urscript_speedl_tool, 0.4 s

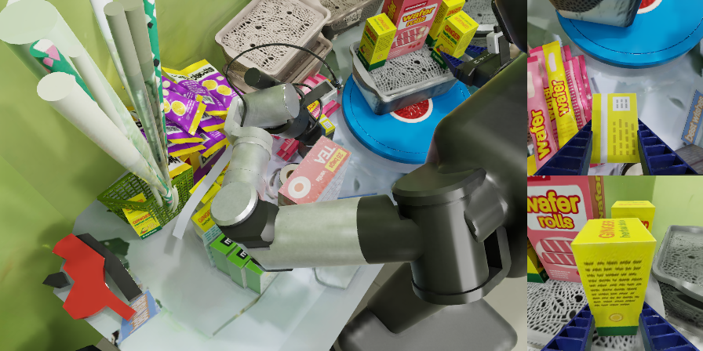R 451 857 775, -53 23 82, 84 0 54, 47. L 130 949 603, 51 79 35, 56 0 -83, 47. Camera 1014, 0 89 45, 100 0 0

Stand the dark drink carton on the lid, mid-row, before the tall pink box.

speedl(in_tool([0.001, -0.001, 0.000, 0.01, 0.00, 0.01]), a=5) # right
rq_move(105) # right
speedl(in_tool([0.019, 0.007, -0.009, 0.00, 0.00, 0.00]), a=5) # left
rq_move(165) # left
